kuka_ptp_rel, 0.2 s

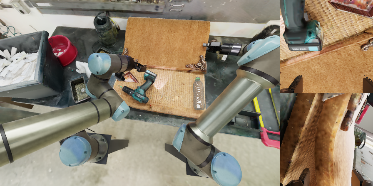R joints 54 -36 68 -71 -20 -81, 762 -375 78, 32 93 -21, -39 33 86, 65. L joints 46 -94 137 -177 -83 -8, 485 76 211, 59 -37 -72, 53 85 0, 87. Camera 77 1 748, 38 9 -92, 10 -99 -6

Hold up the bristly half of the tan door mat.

R: PTP_REL {A1 0.24, A2 -0.02, A3 0.19, A4 -0.66, A5 0.17, A6 0.44}
R: GRIP(61.2)
L: GRIP(87.6)
